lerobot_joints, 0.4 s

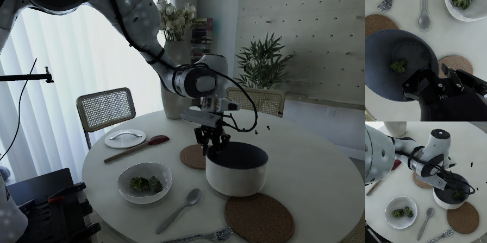R joints -8 33 1 -104 -6 135 -16, 630 -84 77, -6 -6 -100, -24 97 -4, 40. Camera 173 -576 487, 52 76 -39, 82 -57 -1
{"j1.pos": -7.9, "j2.pos": 33.5, "j3.pos": 1.4, "j4.pos": -104.1, "j5.pos": -6.5, "j6.pos": 134.9, "j7.pos": -16.4, "grip.pos": 46}

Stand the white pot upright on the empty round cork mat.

{"j1.pos": -8.5, "j2.pos": 34.1, "j3.pos": 1.6, "j4.pos": -105.0, "j5.pos": -6.5, "j6.pos": 137.5, "j7.pos": -17.5, "grip.pos": 46}
